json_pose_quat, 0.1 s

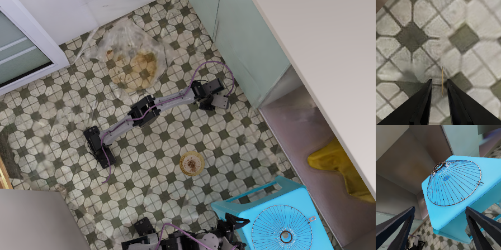R 337 -358 528, 87 -34 -36, -49 -69 -53, 89. L 557 153 12, 27 -24 -93, -68 -74 0, 27. Camera 232 -166 2000, 8 15 -99, 86 -50 0
{"right": {"position": [0.337, -0.358, 0.528], "rotation": [0.066, -0.727, 0.390, -0.562], "gripper": 0.089}, "left": {"position": [0.557, 0.153, 0.012], "rotation": [0.065, 0.916, -0.358, 0.171], "gripper": 0.027}}

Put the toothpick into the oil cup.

{"right": {"rotation": [0.065, -0.727, 0.389, -0.562], "gripper": 0.090}, "left": {"position": [0.551, 0.154, 0.003], "rotation": [0.066, 0.919, -0.358, 0.154]}}
